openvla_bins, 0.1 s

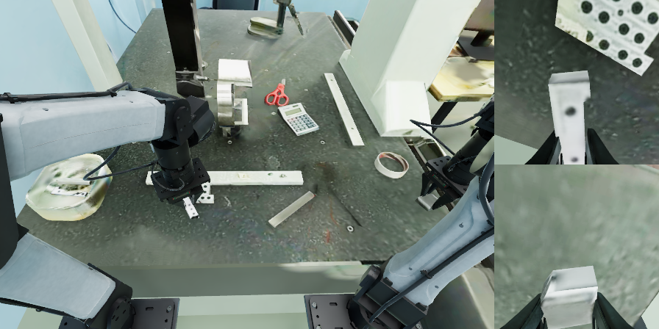R 432 81 586, -6 68 73, 33 71 -63, 32. L -132 82 554, -2 66 75, 87 -35 34, 18. Camera 559, 2 -65 -76

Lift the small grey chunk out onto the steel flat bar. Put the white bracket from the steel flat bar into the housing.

106 130 126 129 117 115 0 109 125 128 128 118 116 0
